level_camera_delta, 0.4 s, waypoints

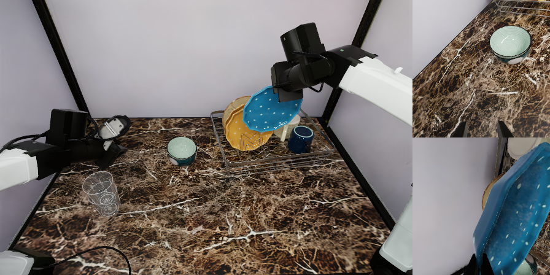R 208 328 619, -9 59 80, 16 80 -57, 5. L -259 476 510, 36 58 73, 70 35 -63, 31. Camera 667, 0 65 76, 100 0 0

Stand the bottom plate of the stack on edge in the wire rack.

R478493522506495512495 L500500500500500500501
